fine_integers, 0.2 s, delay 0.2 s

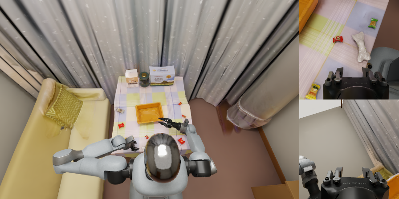R 423 -52 195, 24 92 30, 89 -8 -45, 51. L 252 145 53, 15 -40 -90, -92 -38 1, 52. Camera -125 44 1415, 53 -2 -85, -5 -100 -1
42306,-5245,19507,-12340,-5427,-11380,5117,25220,14487,5285,23625,-15763,5233,5171

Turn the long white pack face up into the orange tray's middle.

41328,-4776,19098,-11927,-5542,-12206,5052,23351,9231,5792,26632,-14150,3039,5118
